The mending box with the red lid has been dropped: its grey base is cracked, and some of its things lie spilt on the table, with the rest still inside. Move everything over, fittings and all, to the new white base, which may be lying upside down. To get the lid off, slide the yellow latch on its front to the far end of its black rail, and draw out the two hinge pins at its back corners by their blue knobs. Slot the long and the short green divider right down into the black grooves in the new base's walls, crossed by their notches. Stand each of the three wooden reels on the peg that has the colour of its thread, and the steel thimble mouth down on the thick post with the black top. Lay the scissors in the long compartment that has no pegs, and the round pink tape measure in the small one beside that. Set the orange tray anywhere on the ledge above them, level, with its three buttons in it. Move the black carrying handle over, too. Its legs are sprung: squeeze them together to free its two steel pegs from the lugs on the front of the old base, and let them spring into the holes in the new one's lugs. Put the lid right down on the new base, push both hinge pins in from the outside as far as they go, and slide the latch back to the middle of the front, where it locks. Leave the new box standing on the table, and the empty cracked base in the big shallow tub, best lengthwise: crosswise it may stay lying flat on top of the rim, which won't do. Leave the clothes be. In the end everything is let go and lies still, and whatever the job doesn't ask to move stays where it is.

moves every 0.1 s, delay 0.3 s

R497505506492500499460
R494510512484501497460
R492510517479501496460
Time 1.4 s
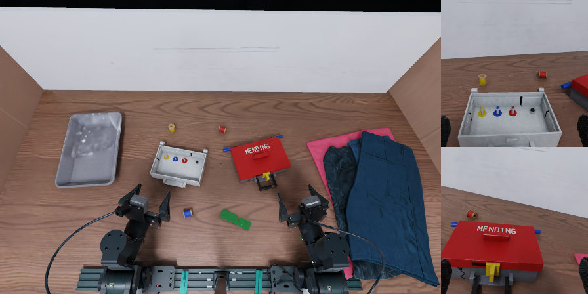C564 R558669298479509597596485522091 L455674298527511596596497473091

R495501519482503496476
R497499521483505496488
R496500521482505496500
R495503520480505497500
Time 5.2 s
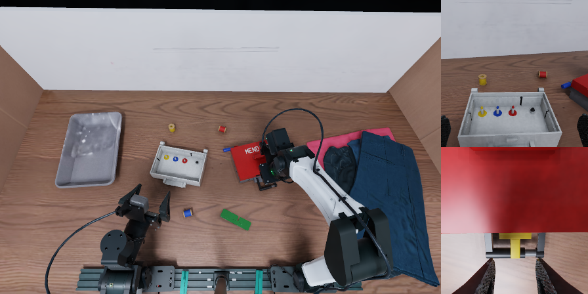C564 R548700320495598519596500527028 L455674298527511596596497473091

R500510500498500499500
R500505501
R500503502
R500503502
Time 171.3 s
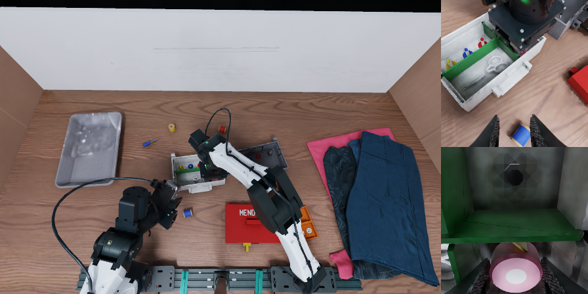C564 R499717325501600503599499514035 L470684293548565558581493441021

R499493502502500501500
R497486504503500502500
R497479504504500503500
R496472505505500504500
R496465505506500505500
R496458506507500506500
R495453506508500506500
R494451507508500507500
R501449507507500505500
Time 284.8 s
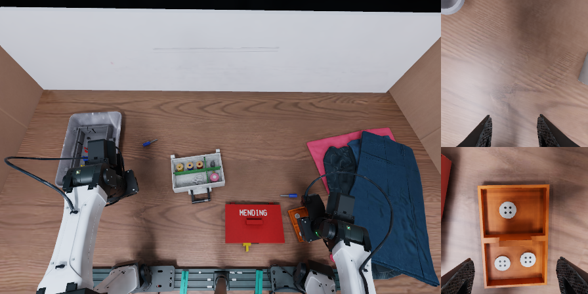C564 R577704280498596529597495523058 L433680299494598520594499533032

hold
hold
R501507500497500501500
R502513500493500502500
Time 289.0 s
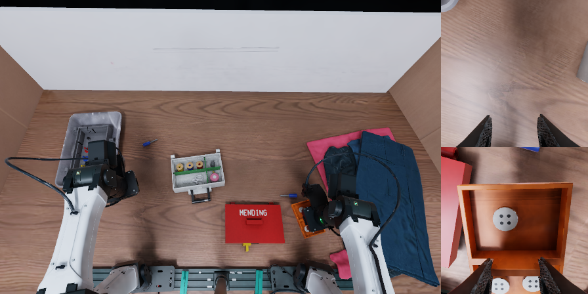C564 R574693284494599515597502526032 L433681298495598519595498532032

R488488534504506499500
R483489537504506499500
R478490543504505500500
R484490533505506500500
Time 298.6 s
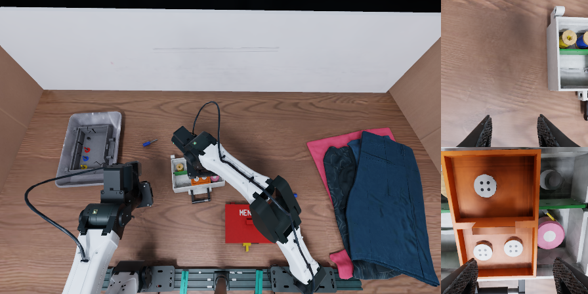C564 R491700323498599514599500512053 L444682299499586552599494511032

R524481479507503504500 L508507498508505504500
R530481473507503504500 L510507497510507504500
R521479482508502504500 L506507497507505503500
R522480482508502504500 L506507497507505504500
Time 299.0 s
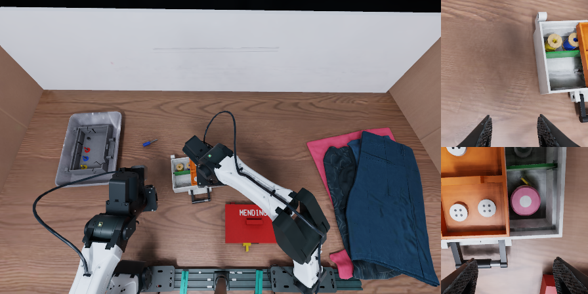C564 R498697314496598517600503509053 L448683299502580560600495503032

R525484479508502504500 L508508498508506504500
R531486473507503503500 L510508497510506504500
R522484482507502504500 L506508497507504504500
R521485483508503504530 L506508497506504504500
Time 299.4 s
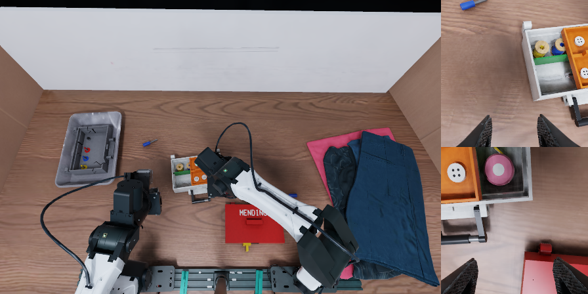C564 R507695306494598520600504507053 L451683300505573568600497495032

R524488480508503504530 L507507499508505504500
R531488474507503503514 L509508498510506504500
R522487483507502504500 L506508497507505504500
R522490483507503504500 L501509497503502503500
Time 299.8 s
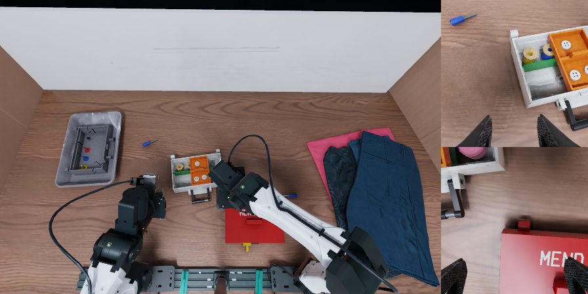C564 R515694297493597522600506505076 L454684300509566575599499489032

R526495479507503503500 L499506499
R527495478507503503500 L498507499
R523493482507503503500 L498506499
R518501488505503501500 L498507498
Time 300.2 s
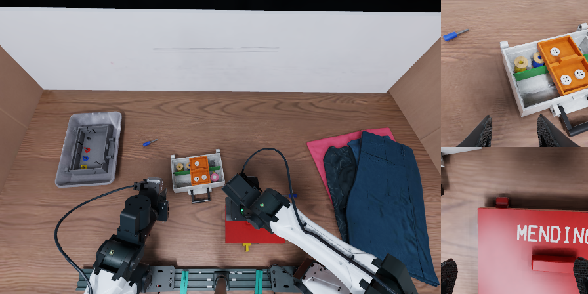C564 R525693288491596526600508502083 L457684300512559580599502484032

R514508492503502499500 L499505498
R511510496502502498500 L500502499
R508507498503501499500
R506504500504501500500
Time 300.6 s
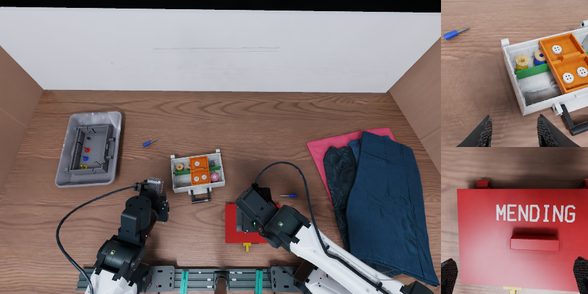C564 R530693283490595529599510500083 L456685299512559580599503484032

R506504500503501500500
R505503501504501500500
R505503501504501500500
R505503501503501500500
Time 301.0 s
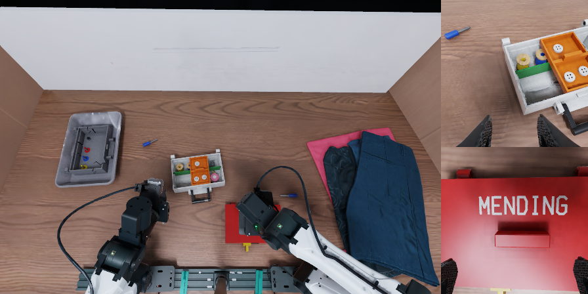C564 R532697281493596527600507499083 L456686299511559580599504484032

R504500501504500501500
R502498502504500501500
R502497503504500501500
R501496503504500501500
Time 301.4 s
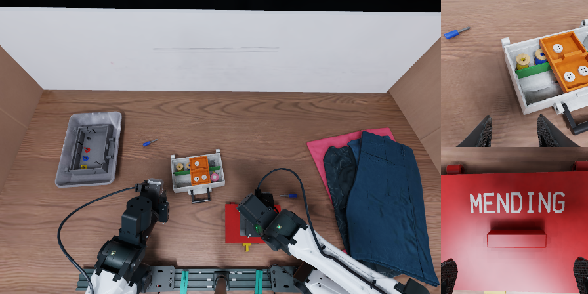C564 R533699280495596526600506498083 L456686299511559580599504484032

R501496503504500502500
R501496503504500502500
R502497503504500501500
R502498502
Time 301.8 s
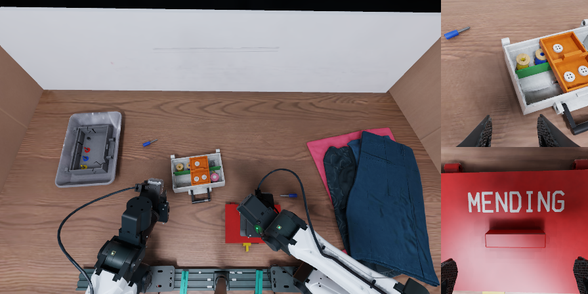C564 R534699280495596526600506498083 L456686299511559580599504484032

R502499501
hold
hold
hold
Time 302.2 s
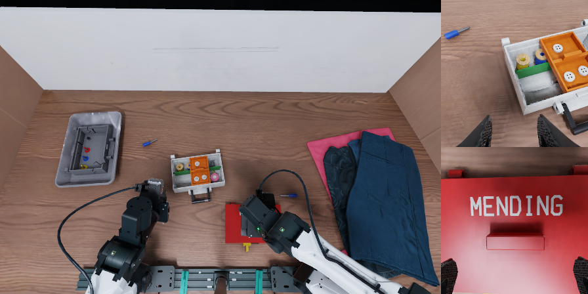C564 R534698281494595530600507498083 L456686299511559580599504484032

hold
R499507500498500498500
R498514499496499496500
R498520499494499494500
R499520498494499493500
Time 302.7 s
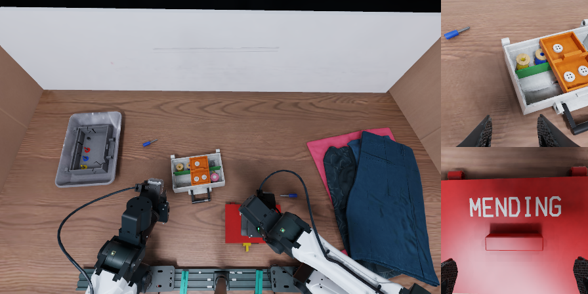C564 R534698281494595530600507498083 L456686299511559580599504484032

R499517499495499494500
R499513500496500496500
R500511500497500497500
R500511501497500497500
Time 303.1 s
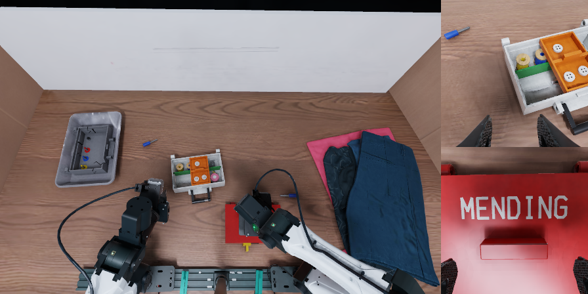C564 R534704281499597525600502499083 L456686299511559580599504484032

R500511500497500497500
R501512500496500496500
R501510500497500497500
R501507500498500498500
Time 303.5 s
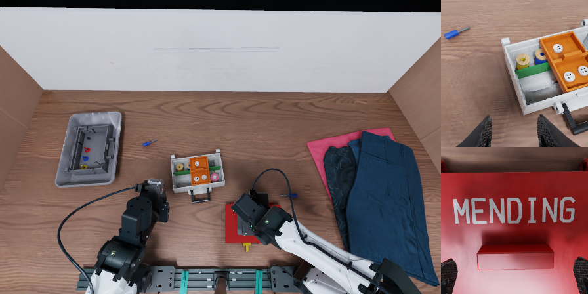C564 R533707282502597523600499499083 L456686299511559580599504484032

R501503500
R501503500
R501503500
R501503500
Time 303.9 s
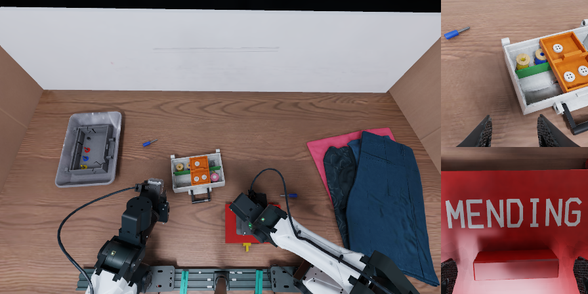C564 R533709282503598521600497499083 L456686299511559580599504484032

R501502500
hold
hold
hold
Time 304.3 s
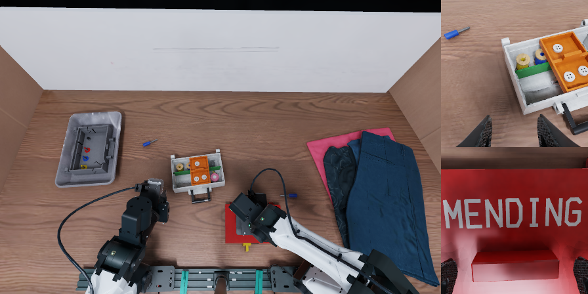C564 R533710281504598521600496499083 L456686299511559580599504484032

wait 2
R499500500500500500460
R499500500500500500460
R500500500500500500480
R500499500500500500486
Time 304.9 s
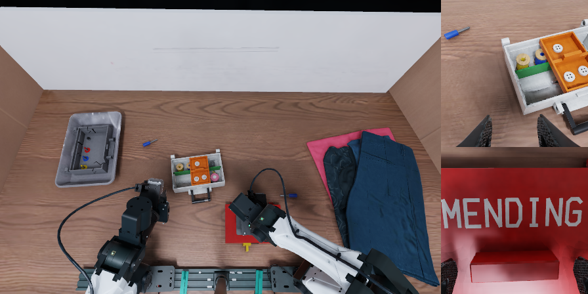C564 R533710281504598520600496499073 L456686299511559580599504484032

R500499500500500500486
R500499500500500500486
R499493502502500502490
R497486503504500504490
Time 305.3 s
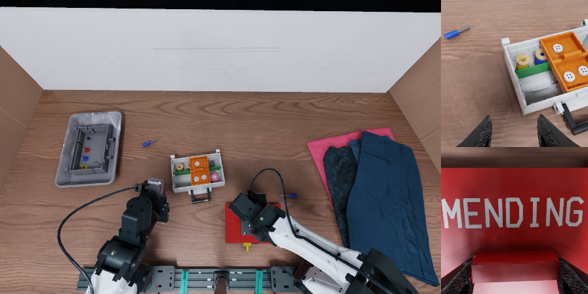C564 R533710281504598520600496499056 L456686299511559580599504484032

R497480502505500506490
R498475502506500507490
R499458501504499505490
R499442501503498503490
R483433515505497505490
R468433528507496507490
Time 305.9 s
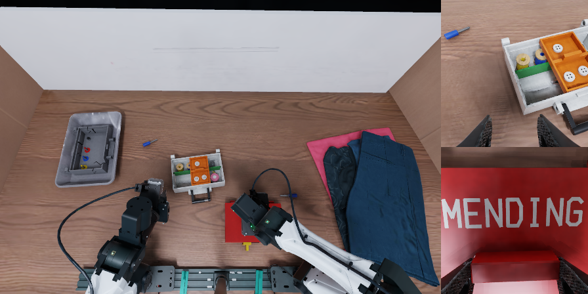C564 R535704280502597522600498500056 L456686299511559580599504484032

R464453532505496505490
R465474531503496503490
R467486529502496501490
R477489520502497502490
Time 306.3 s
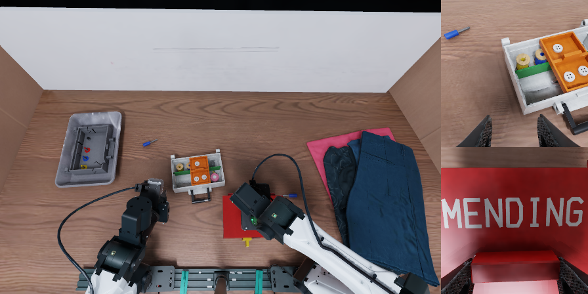C564 R529686285499597525600501502056 L456686299511559580599504484032

R475488522503498503490
R471489526503498503490
R464490532503498503490
R474492523503498503490
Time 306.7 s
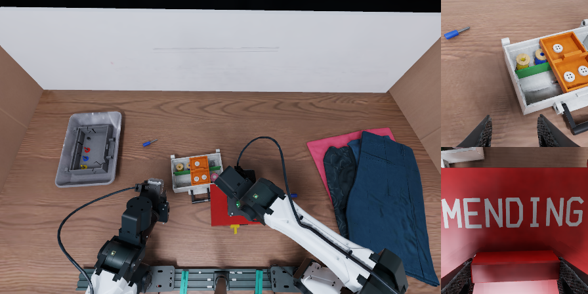C564 R521684293499597525600500505056 L456686299511559580599504484032

R474491523503498503490
R470489526503498503490
R464490532503498503490
R475492522502498502490
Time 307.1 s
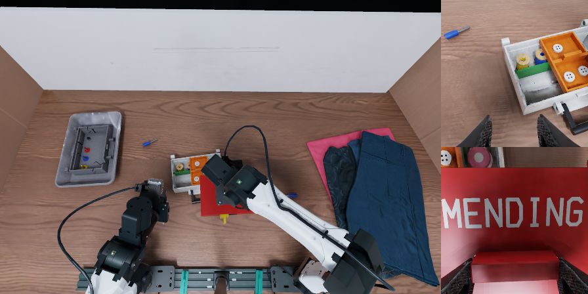C564 R512684302498597526600501506056 L456686299511559580599504484032

R476492521502498502490
R472491524502498503490
R465491530503497503490
R476493520502498502490
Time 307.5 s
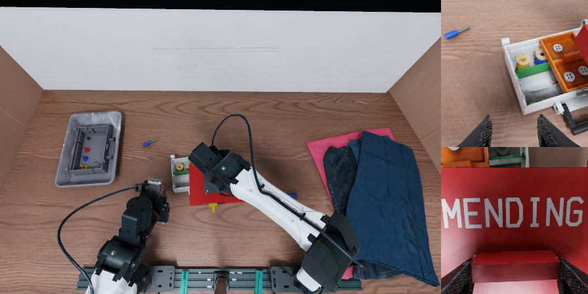C564 R503684310497596527600501508056 L456686299511559580599504484032

R476496520502497502490
R473498523502497502490
R468500527502497503490
R477501519501497502490
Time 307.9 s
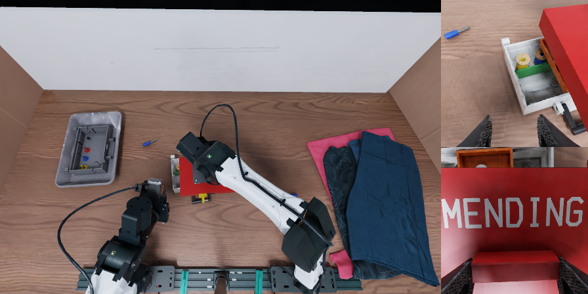C564 R495684318495596528600502510056 L456686299511559580599503484032

R485505512
R489506507
R489507507501499502490
R490508506
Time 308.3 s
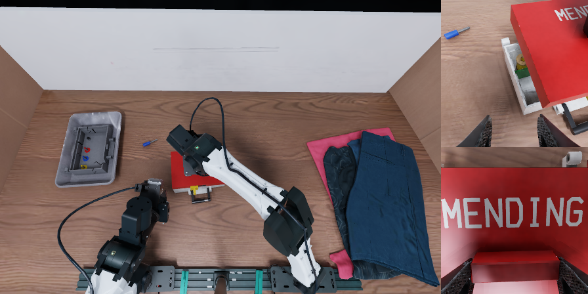C564 R487687325494596529599502512056 L456686299511559580599503484032

R491507505500499501490
R492504505
R492502505
R491500506502499503490
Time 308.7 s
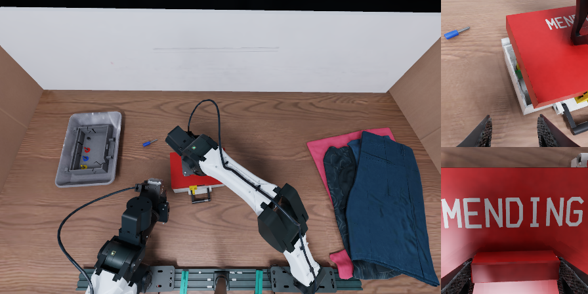C564 R486692326495596528599501513056 L456686299511559580599503484032

R492502505
R493503504500499501490
R495502502
R495499502
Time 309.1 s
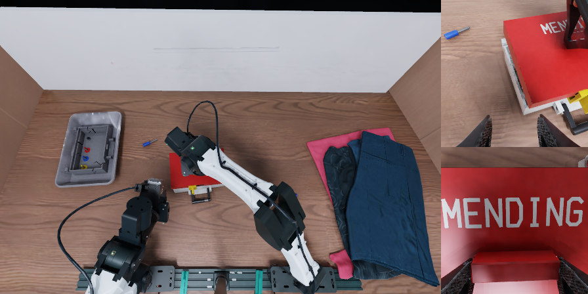C564 R485694328495596529599502513056 L456686299511559580599503484032

R495494502
R495492502501499503490
R495492502501499503490
R495492502
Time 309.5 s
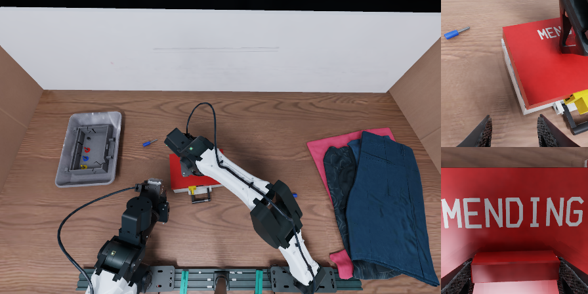C564 R484697328496596528599501513056 L456686299511559580599503484032

R495492502
R496493501
R498495501
R499497500
R499497501
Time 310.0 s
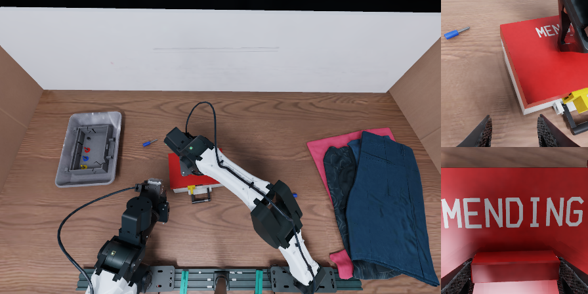C564 R483696328494596528599502514056 L456686299511559580599503484032

R499497501
R499497501
R500497501
R500498500
R500498500
R500498500
R500498500
hold
R500498500
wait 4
R502499501
R504500502500500499490
R504500501
R503500500
R503503500
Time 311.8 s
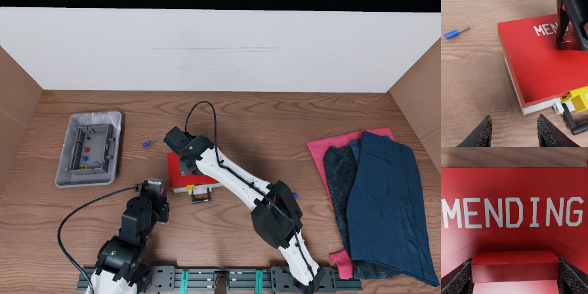C564 R483696328493596528599503514056 L456686299511559580599503484032

R503507499498500498490
R503510499498500498490
R503513499498500497490
R503514499497500497490
R503517500497500497490
R503520500497500496490
R502523500496500496490
R502525500496500496490
R502524500496500496490
R502523500496500496490
R502521500497500496490
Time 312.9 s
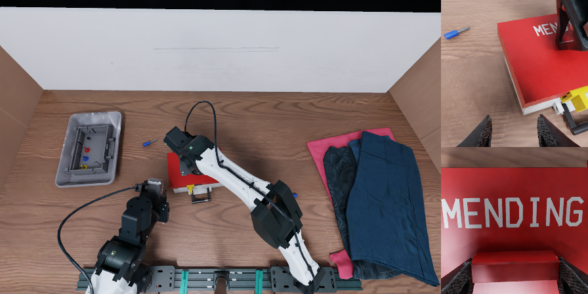C564 R483696328493596528599503515056 L456686299511559580599503484032

R502520500497500496490
R502520500497500496490
R502520500497500496490
R503517500497500497490
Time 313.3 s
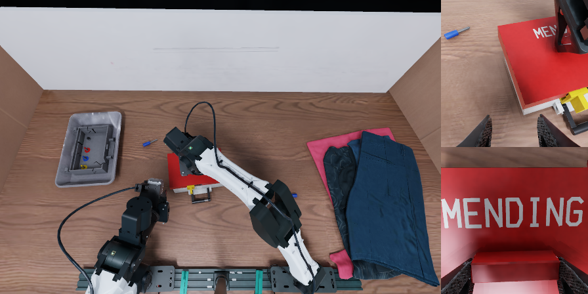C564 R483697328494596528599502515056 L456686299511559580599503484032

R502510500
R501503500
R500503499
R501503500
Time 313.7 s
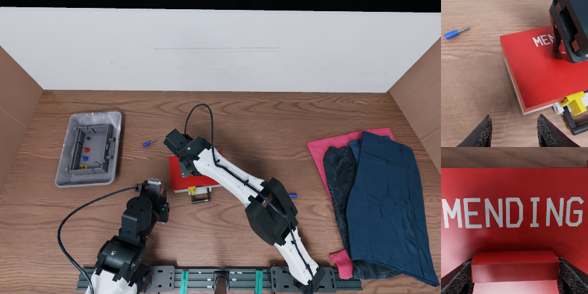C564 R483701328496596526599500515056 L456686299511559580599503484032

R501503500
R500503499
R500503499
R500503499
R500503499
R500503499
R501503499
R501503499499500500524
R501503499499500500524
R501501500500500499516
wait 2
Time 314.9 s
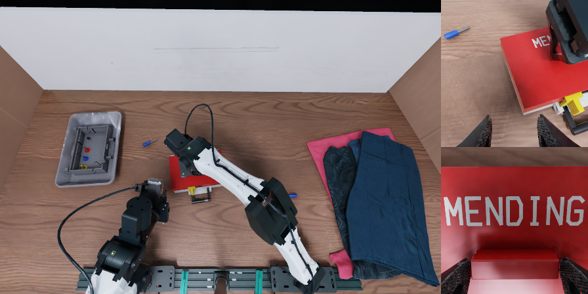C564 R483702328496597525599501515078 L456686299511559580599503484032

hold
R500491500502500501500 L485497497493498501500
R500483500504500502500 L470494494485495503500
R500483500504500502500 L476488498489497502500
R500475500504500503500 L479479502491500501500
R500467499505500504500 L474482497487500502500
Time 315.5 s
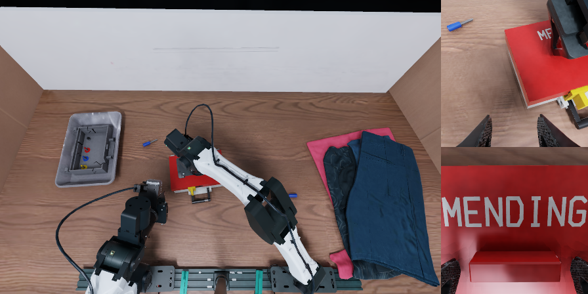C564 R483702328496597525599501515079 L453688297507565576599504487032

R499467499506500504500 L479484500490500502500
R499460489504500504500 L478482501491501502500
R499457479501500503500 L472483497487500502500
R499462482 L477485500490500502500
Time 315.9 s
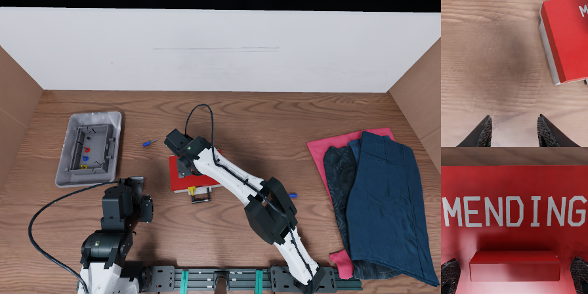C564 R483701328495597525599501515079 L442685295500578563600505495032

R490468474501500505500 L490487505497503502500
R486473466501500506500 L499492504500505501500
R488477460499500505500 L499491503502503501500
R491481465499501505500 L499491503
